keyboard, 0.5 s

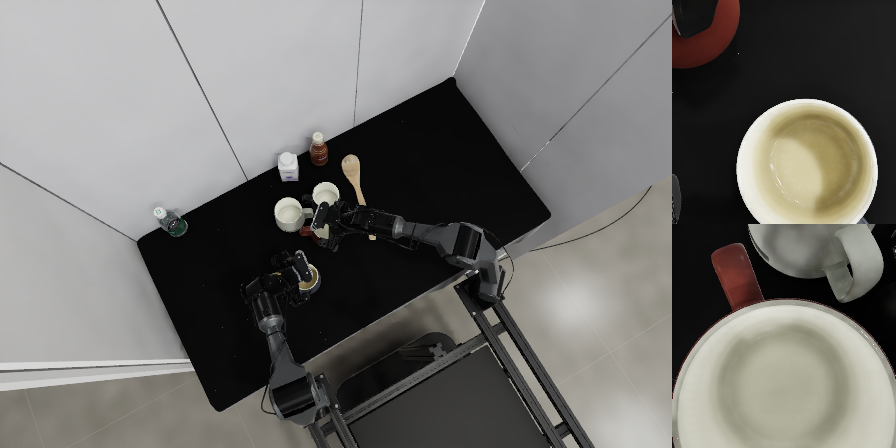R -26 1310 367, -46 88 14, 30 0 95, 87. L -102 1283 221, 34 88 32, 45 14 -88, 99. Camera 1414, 0 96 28, 100 0 0

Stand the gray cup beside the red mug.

R> d5 f20 w5 l1 x17 L> d7 f39 w2 k5 e3 l3
